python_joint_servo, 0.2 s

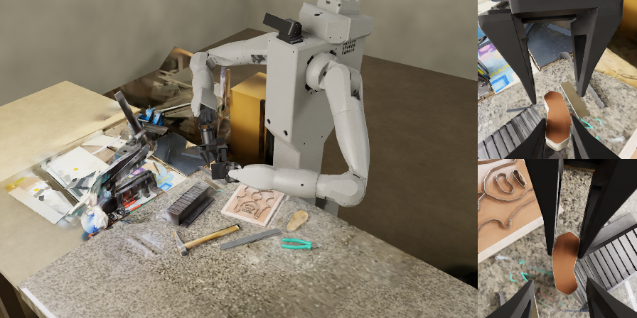R joints -47 -62 75 123 -26 -36 30, 424 -77 165, 18 57 -80, 98 -5 18, 44. L joints 27 43 -53 -107 17 11 53, 433 -35 164, -12 -86 -49, -96 22 -16, 22. Camera 1234 1320 1295, -46 -68 -56, -83 56 0
right.servo_j([-0.814, -1.082, 1.314, 2.151, -0.449, -0.630, 0.515])
right.gripper.move(0.044)
left.servo_j([0.477, 0.742, -0.929, -1.869, 0.293, 0.184, 0.931])
left.gripper.move(0.022)

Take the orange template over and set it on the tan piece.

right.servo_j([-0.836, -1.135, 1.310, 2.181, -0.442, -0.643, 0.567])
right.gripper.move(0.045)
left.servo_j([0.467, 0.757, -0.926, -1.879, 0.296, 0.174, 0.928])
left.gripper.move(0.000)
